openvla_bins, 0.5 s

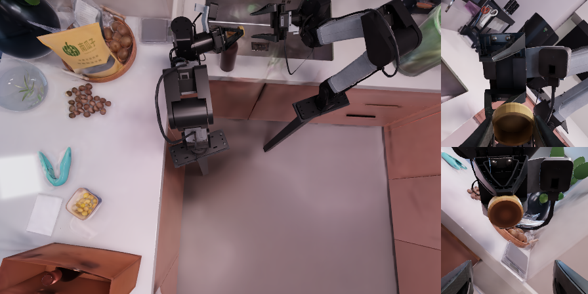R 110 -387 777, -98 19 -6, -13 -84 -53, 61. L 51 -354 751, 93 -34 11, 28 50 -82, 30. Camera 1036, 4 -19 -98

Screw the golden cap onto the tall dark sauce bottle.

130 127 123 130 124 121 159 128 128 128 128 128 128 0
